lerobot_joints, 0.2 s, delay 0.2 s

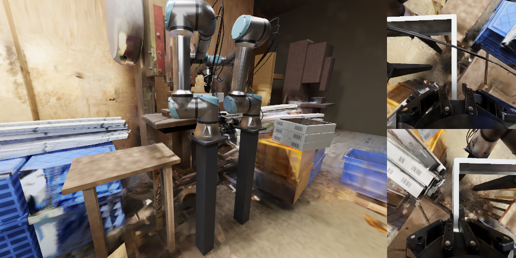R joints 76 -98 113 -103 -88 -46, 435 -162 330, -3 4 -100, -53 85 5, 13. L joints 59 -90 106 -104 -92 28, 462 65 331, -5 -2 -100, 85 52 -5, 46. Camera -612 726 374, 79 -56 -25, -57 -82 0
{"right_j1.pos": 75.8, "right_j2.pos": -97.5, "right_j3.pos": 112.6, "right_j4.pos": -103.1, "right_j5.pos": -88.1, "right_j6.pos": -45.8, "right_grip.pos": 15, "left_j1.pos": 58.6, "left_j2.pos": -90.4, "left_j3.pos": 105.8, "left_j4.pos": -103.8, "left_j5.pos": -92.4, "left_j6.pos": 27.6, "left_grip.pos": 53}

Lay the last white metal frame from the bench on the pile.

{"right_j1.pos": 73.8, "right_j2.pos": -98.3, "right_j3.pos": 113.3, "right_j4.pos": -103.0, "right_j5.pos": -88.0, "right_j6.pos": -45.2, "right_grip.pos": 0, "left_j1.pos": 59.6, "left_j2.pos": -92.5, "left_j3.pos": 97.5, "left_j4.pos": -93.3, "left_j5.pos": -92.3, "left_j6.pos": 28.7, "left_grip.pos": 53}
